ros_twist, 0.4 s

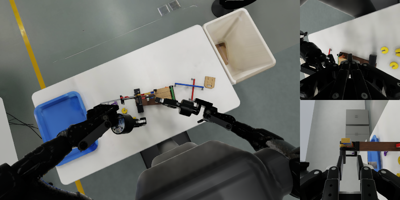R 305 -15 206, 58 82 1, 1 0 -100, 26. L 223 87 237, -19 -48 -86, 10 86 -50, 0. Camera 235 51 926, 11 -4 -99, -33 -94 0

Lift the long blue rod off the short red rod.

right_twist: {linear: {x: 0.006, y: -0.073, z: -0.043}, angular: {x: -0.54, y: -0.13, z: 0.37}}
right_gripper: {position: 0.027}
left_twist: {linear: {x: 0.000, y: 0.000, z: 0.000}, angular: {x: 0.00, y: -0.01, z: 0.00}}
left_gripper: {position: 0.000}
